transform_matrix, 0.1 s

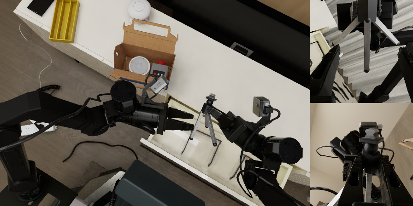R 419 -29 315, 9 97 23, 39 17 -90, 22. L 369 -7 298, 37 -93 1, -42 -16 90, 73. Camera 277 43 869, 15 9 -98, 51 -86 0
right matrix: 0.915 0.392 0.092 0.419 -0.171 0.173 0.970 -0.029 0.364 -0.904 0.225 0.315; gripper: 0.022
left matrix: 0.833 -0.417 0.365 0.369 0.329 -0.158 -0.931 -0.007 0.445 0.895 0.006 0.298; gripper: 0.073

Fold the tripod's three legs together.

right gripper: 0.008
left matrix: 0.800 -0.412 0.437 0.368 0.409 -0.158 -0.899 -0.007 0.440 0.897 0.042 0.296; gripper: 0.101
